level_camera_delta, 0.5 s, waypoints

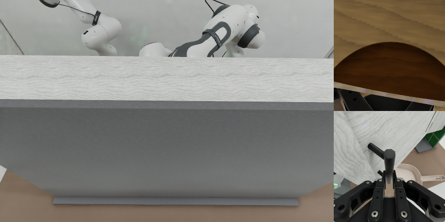R -661 523 685, 71 65 -26, -35 0 -94, 16. L -4 598 293, 13 61 -78, -99 1 -16, 88. Camera 879, 1 80 60, 100 -1 0

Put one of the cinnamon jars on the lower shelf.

R503498496500499498485 L501461584500498500500
